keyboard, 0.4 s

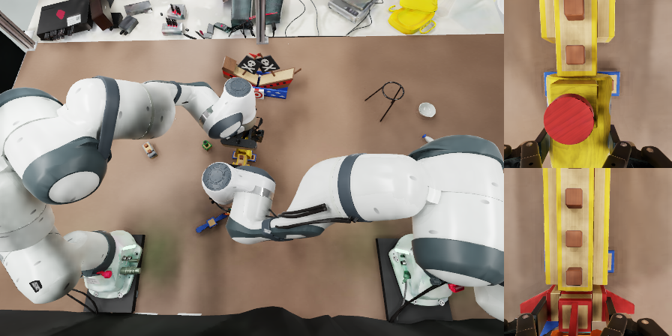R -102 885 160, 1 100 0, 99 0 -16, 63. L -59 897 411, 0 100 0, -98 0 18, 64. Camera 946, -4 95 32, 100 4 0

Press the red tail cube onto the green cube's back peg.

R> d1 w6 x40 L> x40
